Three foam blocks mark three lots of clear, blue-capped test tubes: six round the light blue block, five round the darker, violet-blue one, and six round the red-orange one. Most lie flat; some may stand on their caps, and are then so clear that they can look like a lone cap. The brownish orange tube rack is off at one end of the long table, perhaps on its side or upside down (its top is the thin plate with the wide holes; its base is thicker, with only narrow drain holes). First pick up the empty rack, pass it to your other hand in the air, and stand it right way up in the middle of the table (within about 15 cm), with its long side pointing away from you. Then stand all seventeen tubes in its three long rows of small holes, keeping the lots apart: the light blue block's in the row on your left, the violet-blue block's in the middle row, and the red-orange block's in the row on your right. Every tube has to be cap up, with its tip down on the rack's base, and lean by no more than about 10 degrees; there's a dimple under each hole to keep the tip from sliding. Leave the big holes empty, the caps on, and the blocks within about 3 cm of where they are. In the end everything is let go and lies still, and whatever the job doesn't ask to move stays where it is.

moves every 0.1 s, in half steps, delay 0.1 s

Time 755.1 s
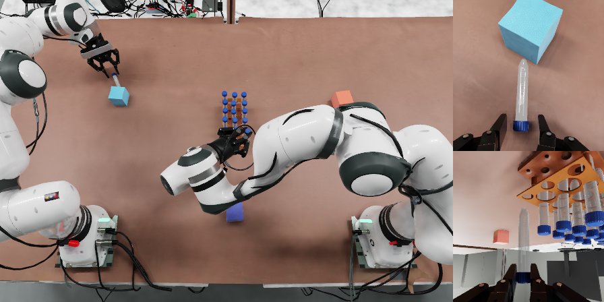C570 R519720350566540564430502571020e571632300 L372757437516592465409500458041e357647350

R490514500 L504508496e484498496
R492516500 L502506496e482500496
R494518500 L502506496
R496518500 L498508498
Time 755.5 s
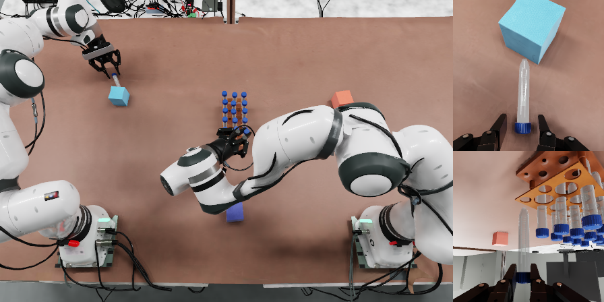C570 R518722350565540564430502571020e571632300 L373758437515593466409499458041e356647349

R498520500 L496510500
R498520500 L498512500
R496520500 L500510500
R496522500 L500508500
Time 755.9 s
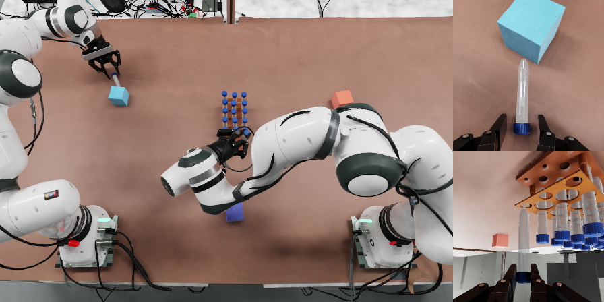C570 R518724350565540564430502571020e570634300 L372758436515593466409500458041e355647349

R496526500 L500506500e486510500
R496534500 L500504502e484510498
R496538500 L500504500
R496534500 L500504498
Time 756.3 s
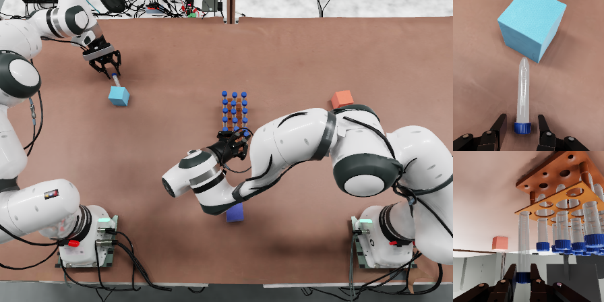C570 R518727350565541564430501571020e570635301 L373759437515593466409499458041e354648349

R498532500 L498504498
R498526500
R498524500
R498522500
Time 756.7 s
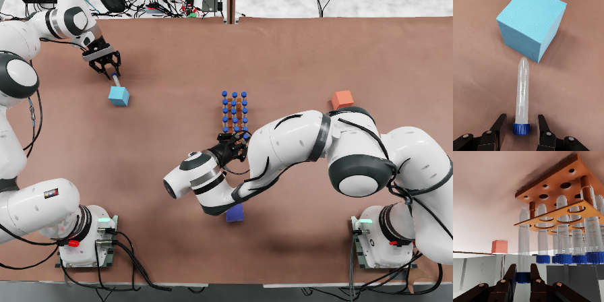C570 R518732349565540564430501571020e568638301 L372759436516593466409500458041e353648349

R496522500
R496522500 Le488508498
R496518500 Le486508498
R498512500
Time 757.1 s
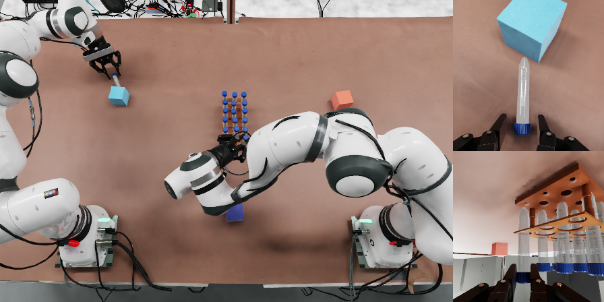C570 R518735349565540564430502571020e568640301 L373759436515593466409499458041e353649349

R498508500
R498504500500500502514 L498502498500500500460
R498502500500500502509 L502502498500502500460
R498502500500500500509 L504500500500502500460
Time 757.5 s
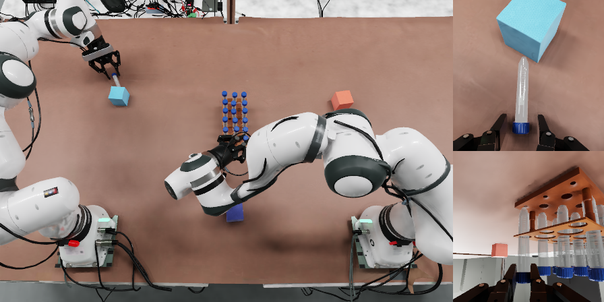C570 R518736349565540564430501571024e567640301 L372759436516593466410500457033e351650349

L502498500500502500474
L500500500500500500479
L498500500500500500479
L498500500500500500479
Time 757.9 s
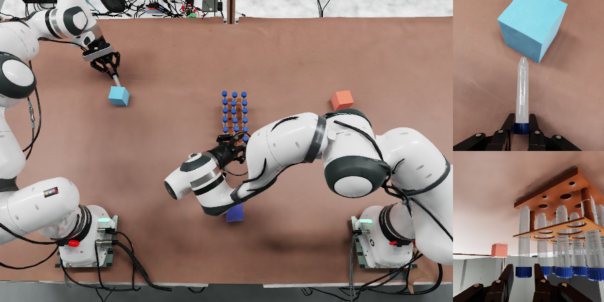C570 R518736350565540564430501571029e567640301 L372759436516593466409500458020e351650349

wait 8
R500474500 L500482500
R500448500 L500464500
R506440504500502500513 L506436496498484500490
R514436508500502498513 L512412492496468498490
R518442508500500496512 L524398478496460498490
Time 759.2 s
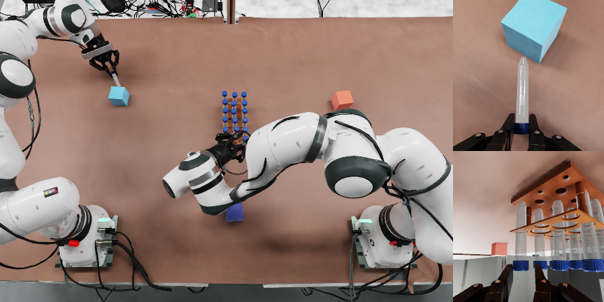C570 R517733350566540564430499572036e568640301 L372756437517593466411500455020e351648348

R524452508 L536392464494458496490
R528460508498502494500 L546396450492460496490
R528470506496500494500 L538424452494472498490
R530470508496500494500 L544434446494472498490
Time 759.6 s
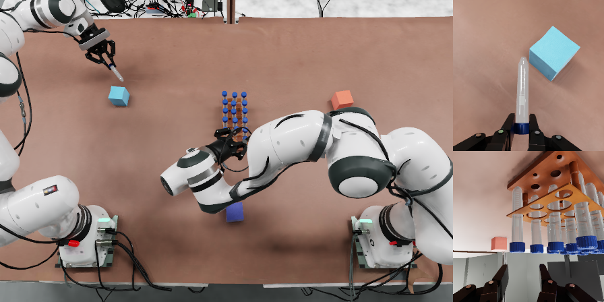C570 R517728352566539564431499572042e568638300 L376742436525591468421500438020e349640345

R532468508496500496500 L554440444494468498490
R534464510498502496500 L564438442494462496490
R532466508 L548450450496470498490
R538460510498502494500 L526468460484438514490
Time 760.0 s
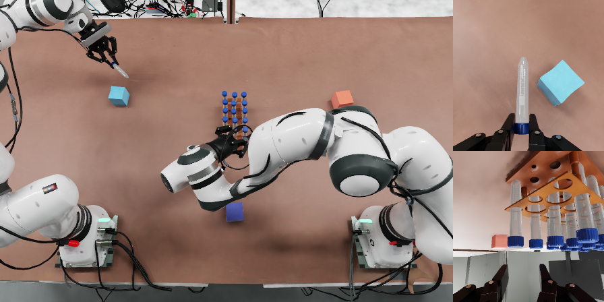C570 R518726353567538564432498573042e569637301 L384733431530590468430498428020e349631340

R544454514498502494500 L510482472470404530490
R550448518498502492500 L502494482460376540490
R554444520498504492500 L500498488456364546490
R558442522498504492500 L500498494454360548490
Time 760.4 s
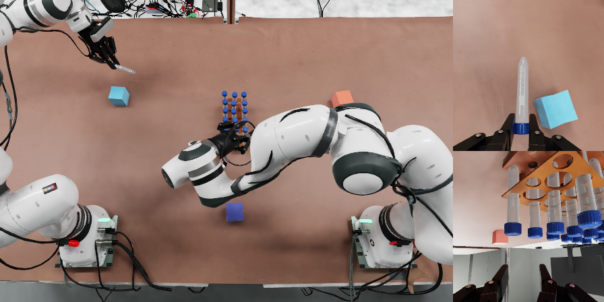C570 R521722356569537563433498574042e570635302 L386731428532589468470477407020e350626338

R558444520498504494500 L500494496454358550490
R560448518498506494500 L498492496454356550490
R562450518496506494500 L496488498454356550490
R560454514496506494500 L516470484466388534490
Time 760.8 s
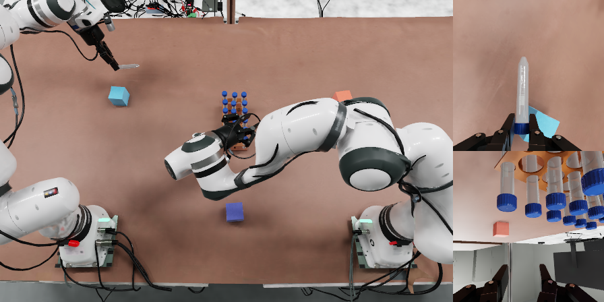C570 R525716360571535562435498576042e573631303 L387732427532589467545455422020e356624338

R558460510496506494500 L536454470478418518490
R556462508496506496500 L554440456488442506490
R548470500496504496500 L538450460496462504490
R548472500494504496500 L540450454496466502490
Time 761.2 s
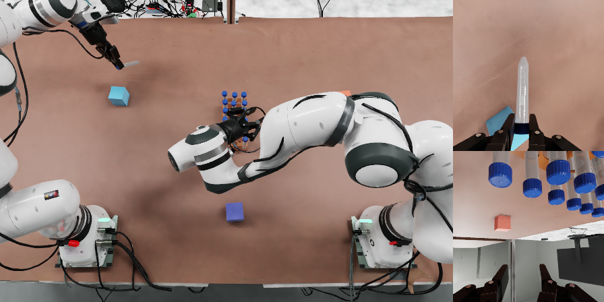C570 R529712363573533560437498578042e575628304 L393727424536588468575452454020e359620336

R550472500494504496500 L546452450496464500490
R552470502494506496500 L558450444494458498490
R548474502494504496500 L544462454498466500490
R548472502494506496500 L546462452496466500490
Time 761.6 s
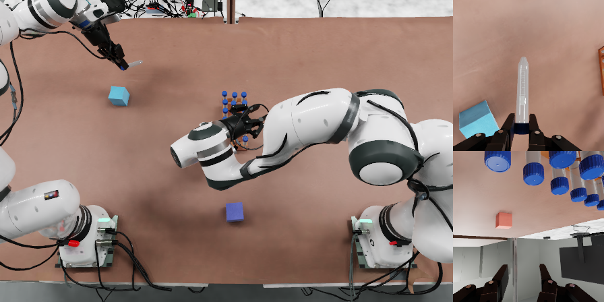C570 R532710365574533559439498579042e577627305 L401721419541586469580450467020e362613331

R550472502496506496500 L552460450496464500490
R554472502496506496500 L562456446494460498490
R548476500494506496500 L544466456496468500490
R550474500494506498500 L544466454496466500490
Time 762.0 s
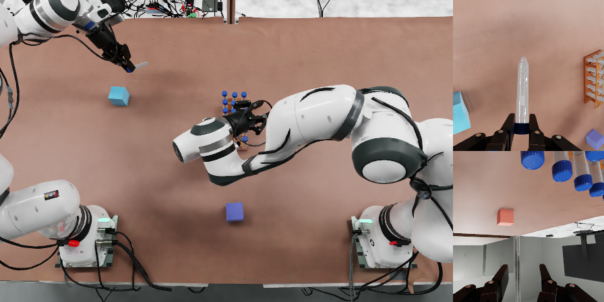C570 R535708367576532557440498580042e578625305 L410716412546584470583448480020e364607325

R550472500494506498500 L548466452494462500490
R554470502494506498500 L560462448492458498490
R548474498494504496500 L542470458496466500490
R550476498494506496500 L544470456496466500490
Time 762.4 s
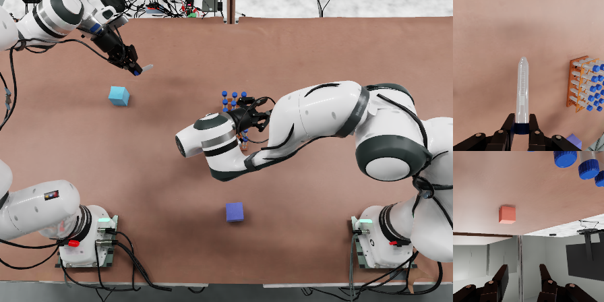C570 R538706368577532555442498582042e580624306 L419712406551581471584446495020e367603319

R552478498494506498500 L548470454494462500490
R556476500494508498500 L558468448492458498490
R550478498494506498500 L540474458494466500490
R552476498494506498500 L540474456494466500490
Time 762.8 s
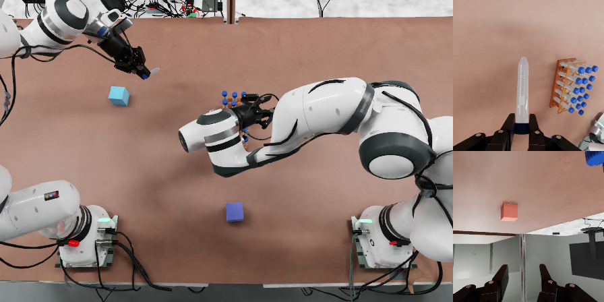C570 R542705370579531553445498583042e581622306 L429708399555579473583445509020e370599313

R552478496494506498500 L544474456492462500490
R556476496494508500500 L554472452490458498490
R550478494494506500500 L538480462494466500490
R552478496494506500500 L540480460494464500490
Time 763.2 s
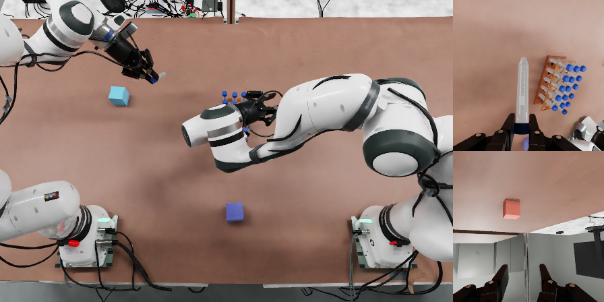C570 R545703372580531551447498585042e583621307 L438704392560576474580444523020e374596307

R552478496494506500500 L544478460492462500490
R556480498494506500500 L552476454490458498490
R548482496494506500500 L534482464494466500490
R550484496494506500500 L536482462492464500490
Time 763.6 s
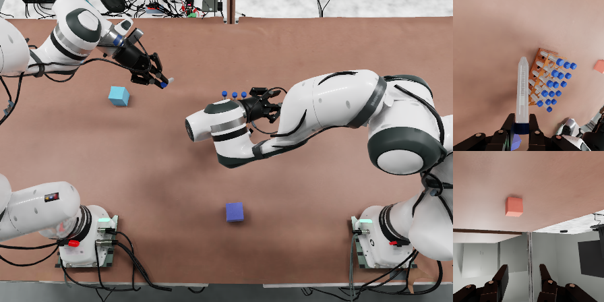C570 R549702373582531548450498586042e585619308 L448702386565572476575445536020e377593301

R552484494494506502500 L540482462490462500490
R554482494494508502500 L550482456488458498490
R548484494494506502500 L532486468492466500490
R550484494494506502500 L534488466492464500490
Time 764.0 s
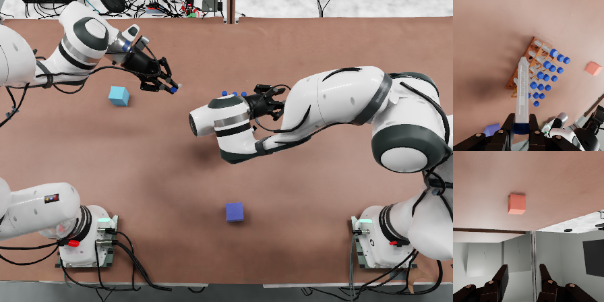C570 R553700374583531546452498588042e587618308 L457699379569569477569447549020e380592296

R552484494494506502500 L536488466490462500490
R554484494494506504500 L546486460486458498490
R548486494494506504500 L530492470492466500490
R548486494494506504500 L530494468490466502490
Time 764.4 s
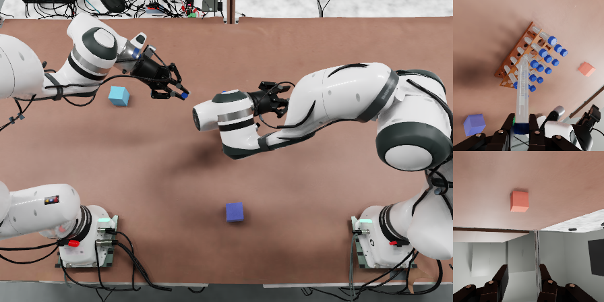C570 R557699375585532543455498589042e589616308 L467698372573565479561450561020e382591290

R550486492494506504500 L534494468488464500490
R554486492494506504500 L544492462484460498490
R548488492494506504500 L528496474490466500490
R550486492494506506500 L528500472490464500490
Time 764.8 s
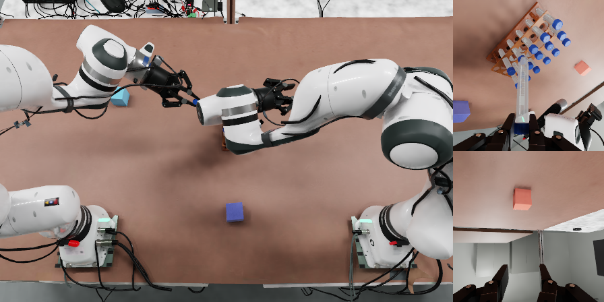C570 R560698376586532540458498591042e591615309 L477697365577561481554455571020e385590286

R552486490492506506500 L530502472486462498490
R554486490492508506500 L536504468484460498490
R560482492492508506500 L542512462478458498490
R564482492492510506500 L544518462476456496490
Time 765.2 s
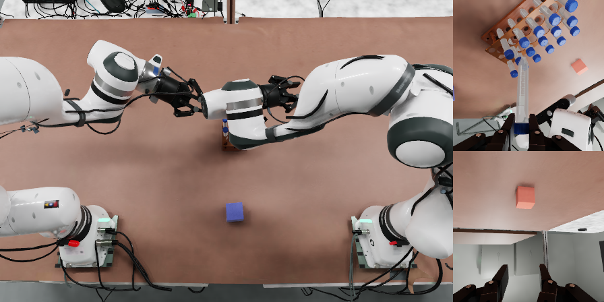C570 R564696377587534537461498592042e593613309 L487697358581556484543461581020e386590283

R558484492492508506500 L528518474480460498490
R556484490492506506500 L518526482478460498490
R552484488492506506500 L512532490476462496490
R548486484492504504500 L508534498476464496490
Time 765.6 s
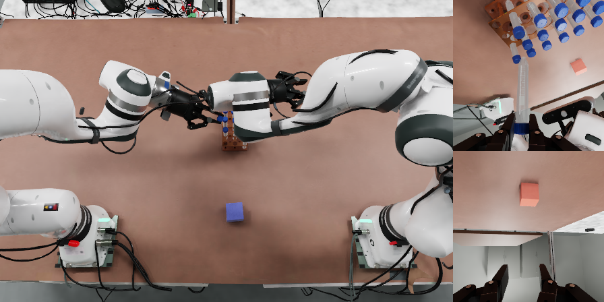C570 R569695378588536533466498594042e596611309 L496698350585551488530470591020e388590282

R546486484492504504500 L502542502476466496490
R544486484492504504500 L496544508476466496490
R542488484492504506500 L490546514476468498490
R540488486494504506500 L486544514480472500490
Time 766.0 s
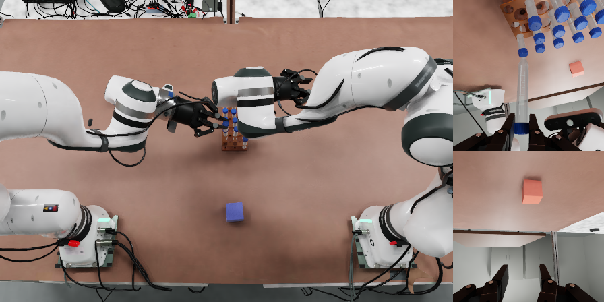C570 R573693378588537530468499595042e598609308 L500701347589545492519481596020e389590284

R536490486494502504500 L484538516486476502490
R536490484494502504500 L482536518486476500490
R538492484492504504500 L480536518484476500490
R540490484492504506500 L478538518482474498490
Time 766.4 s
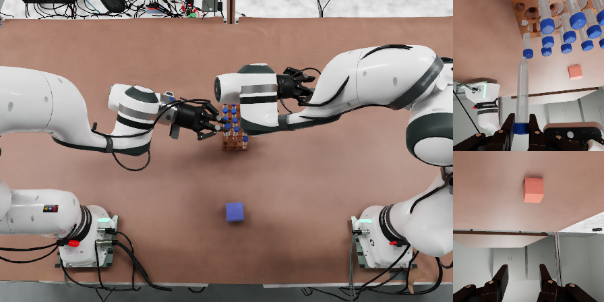C570 R575692378588537529469498595042e600608308 L502704346591542494512490599020e389591289

R540490486492504506500 L476540516480474498490
R536490486492502506500 L474536516486478500490
R530492484494502504500 L474528514492484502490
R526494482494500504500 L474522516496488504490
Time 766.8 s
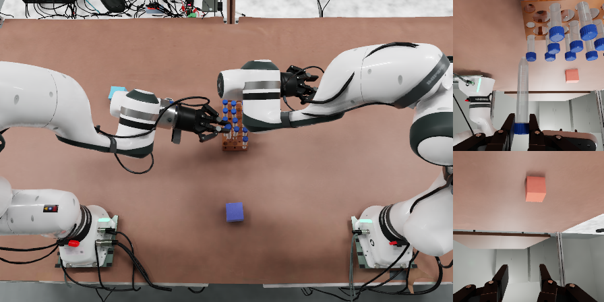C570 R577691379588539527471499596042e601607307 L502706346592539496505498600020e389592293

R524496482494500502500 L474518518500488504490
R524498482494500502500 L474516518500488504490
R522496484 L474516518500488504490
R518496490 L474516516502490504490
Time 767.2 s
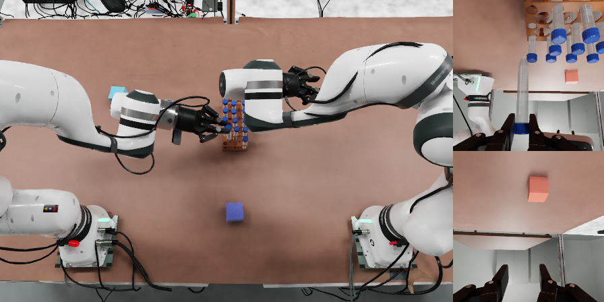C570 R578691377588540526472500596042e602606306 L502707347592538497503500600020e389592293

R510496494 L478514512502494504490
R504498498 L484508508504496504490
L492502504
R496504500
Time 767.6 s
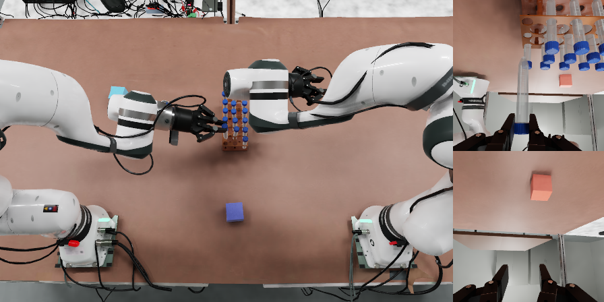C570 R581690376588540526471501596042e604604304 L499709349592540500500500600020e388592294

R494504502 L500496496
R494504502 L502494496
R494504502 L500494496
R494504502 L500494498
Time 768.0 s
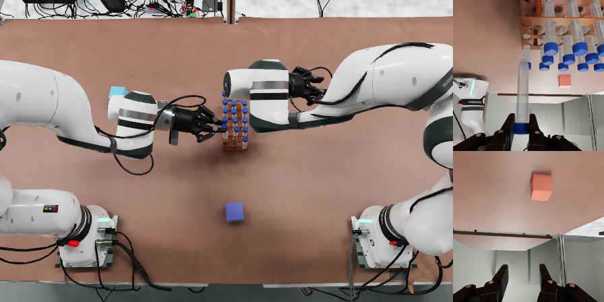C570 R581690376588540526471501596042e604604304 L499710348592540501499499600020e388592293

R494504502 L498496500
R494504502
R494504502
R494504502
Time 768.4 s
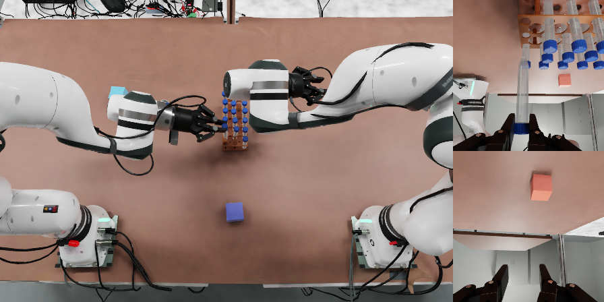C570 R581690376588540526471501596042e604604304 L499709348591540501500498600020e389592292

R494504502
R496502502
R496500502
hold
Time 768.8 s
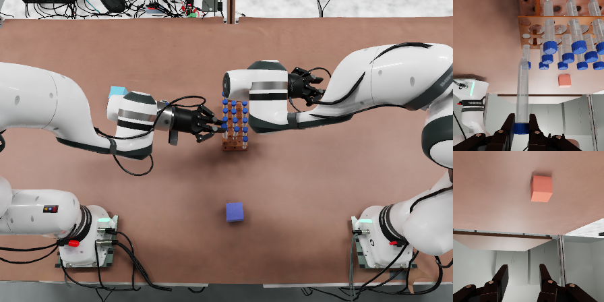C570 R580691376588540526471501596042e604604305 L499709348591541501500498600020e388592292

hold
R502496500
R502496498
R502496498
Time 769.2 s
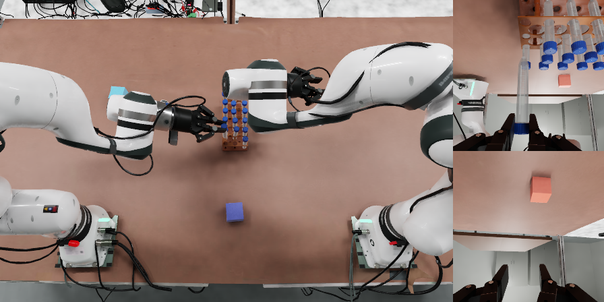C570 R580691377588541526471501596042e603604305 L499709348591541501499498600020e388592292

R502496498 L502530502
L504560504496500500490
L504564504
L508570504
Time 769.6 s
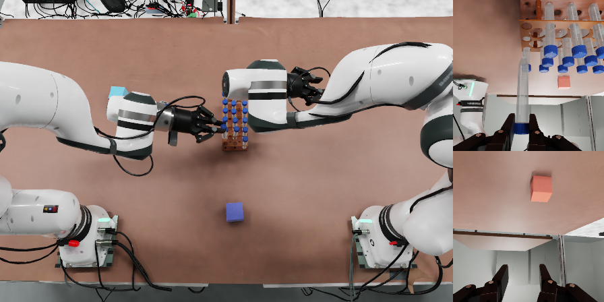C570 R580691376588540526471501596042e603604305 L498711348591541501499500600020e388592294

L512568508
L514556510
L516544510
L518532510
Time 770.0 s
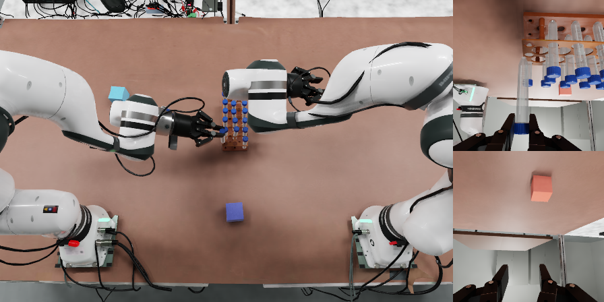C570 R580691376588540526471501596042e603604305 L497718348591541501499502600020e388595302

L516524510
L516518508
L514516508
L514516506
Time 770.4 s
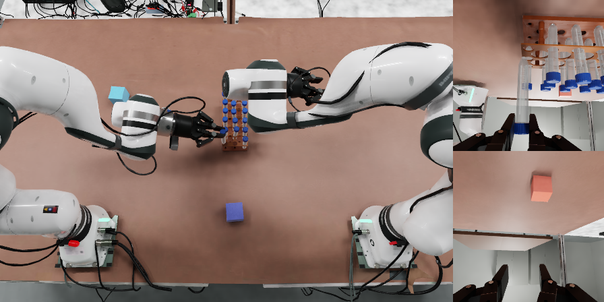C570 R580691376588540526471501596042e603604305 L497720348591541500499502600020e388596305

L514518508
L512520506
L510522504
L506522502
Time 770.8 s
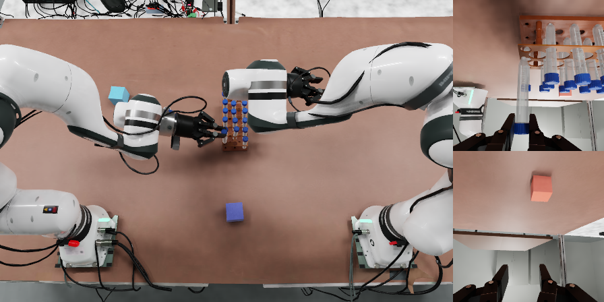C570 R580691376588540526472501596042e603604305 L498721349591541501499500600020e388597307

L502520502
L502518500
L502518500
L502520500
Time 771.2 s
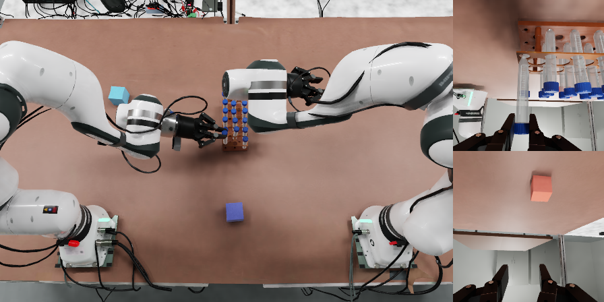C570 R580691376588540526472501596042e603604305 L499724349591541501499500600020e388599311

L502522500
L502530500
L502536500
L502532500
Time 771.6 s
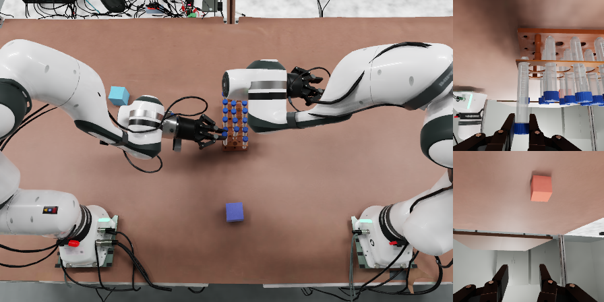C570 R580691376588540526472501596042e603604305 L499728349591541501499500600020e389601315

L502528500
L504524500
L504520500
L504518500
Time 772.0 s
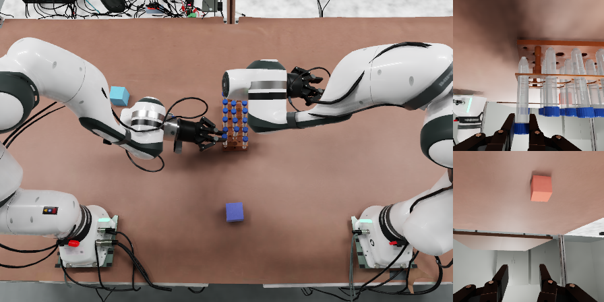C570 R580691376588540526472501596042e603604305 L499733349591541501499501600020e389604319

L502518500
L502518500
L502514500
L502508498
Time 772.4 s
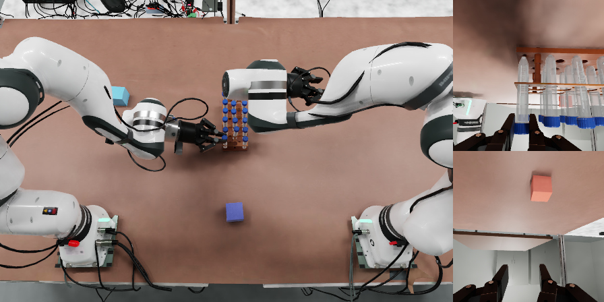C570 R580691376588540526472501596042e603604305 L499736349591541500499501600020e389606322

L504502498
L504498498502500498514
L502496498502500500508
L502496498502500500508
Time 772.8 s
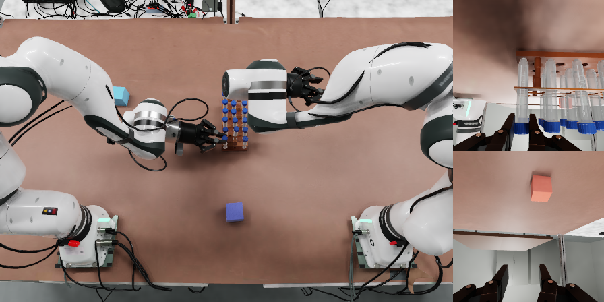C570 R580691376588540526472501596042e603604305 L499737349591541501499500600023e389607323

L500496498
L500496498
L500496500
L500496500
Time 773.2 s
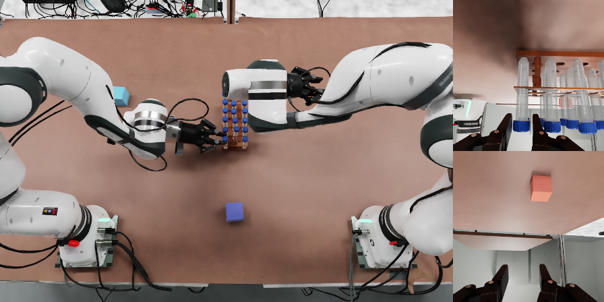C570 R580691376588540526472501596042e603604305 L499736349591541501499500600028e389607323

L500496500
L500496498
L500496498
L500496498
L500496498
L498496498
L498496498
hold
L498496500
L496496500
L496498502
L496498500
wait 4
L498474498
L498446500
L474430506494504506513
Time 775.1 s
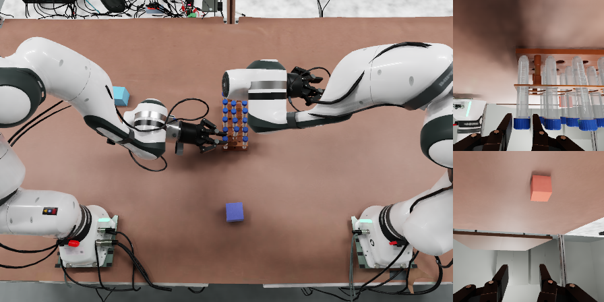C570 R580691376588540526471501596042e603604305 L499735349591541501499499600028e389606322

L448424512488508516513
L424434518486510526513
L410442525486508532500
L410450523488506532500
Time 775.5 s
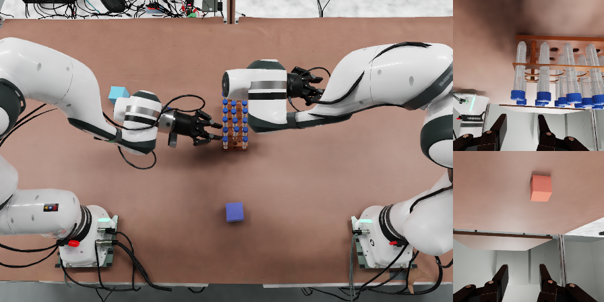C570 R580691376588540526471501596042e603604305 L493726352588547497502504600041e386599311

L410456523488502534500
L412462523488500534500
L414464525488498534500
L414464527490494532500
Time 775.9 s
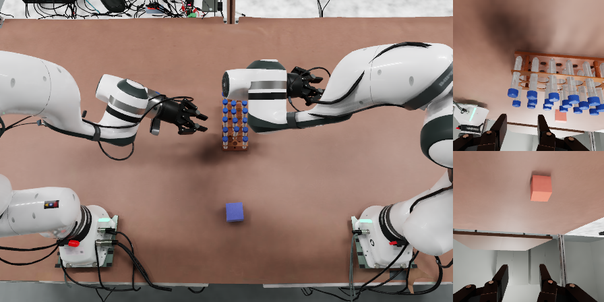C570 R580691376588540526471501596042e603604305 L480720357579561494500509600041e386592296

L414464531490492532500
L416464531490490530500
L418462530492486528500
L418458530494484528500
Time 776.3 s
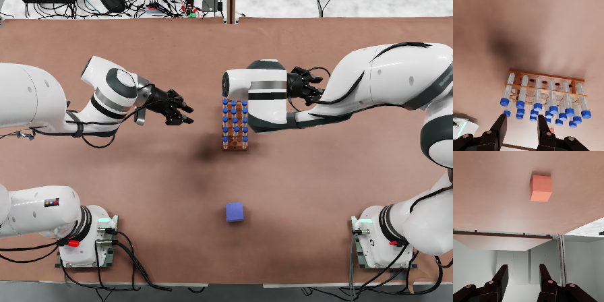C570 R580691376588540526471501596042e603604305 L467716363568573497492511599041e386590284

L420458526494484526500
L412446531496478528500
L402434537498470528500
L394418537502464528500
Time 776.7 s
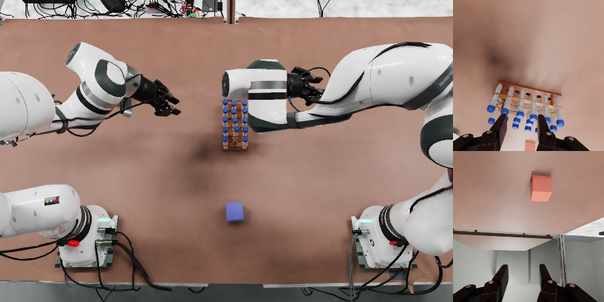C570 R580691376588540526471501596042e603604305 L455710370557582504479510597041e388590274

L390406535504460528500
L402404525504464522500e519520384
L414406519506466518500e519524396
L442434506502478512500
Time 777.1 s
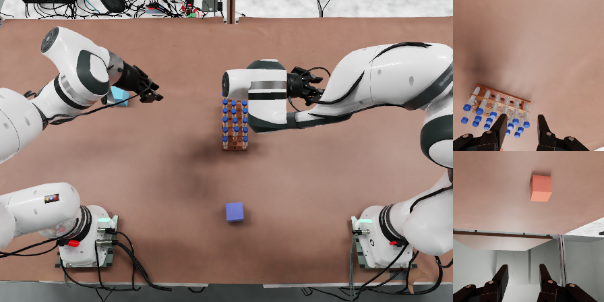C570 R580691376588540526471501596042e603604305 L441698377544588518459502591041e392591259

L468462496498490508500
L484484492494498504500
L492494494494500502500
L494496496494502502500
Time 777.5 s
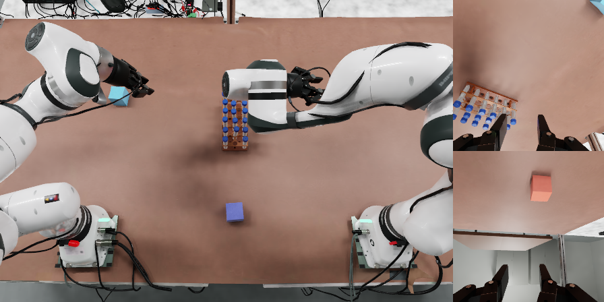C570 R580691376588540526471501596042e603604305 L436692378540589524452498588041e393594251

L496494496494502502500
L498494498494502500500
L504492500
L508492502
